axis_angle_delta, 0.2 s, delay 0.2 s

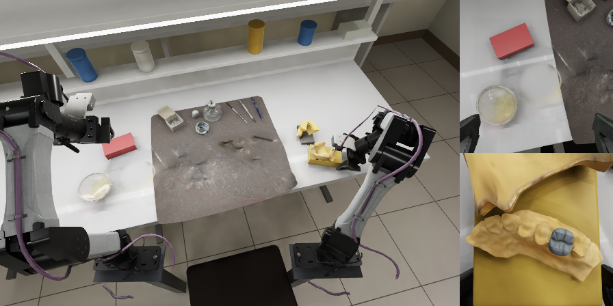R 355 -438 18, 9 49 -87, 98 -18 1, 90. L 274 358 306, 47 0 -88, 2 -100 0, 90. Camera -150 -22 861, 54 1 -84, -1 -100 -2

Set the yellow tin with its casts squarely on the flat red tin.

right position: -0.1 0.0 0.0; rotation: -0.57 0.81 0.13 0.1; gripper: 3.1
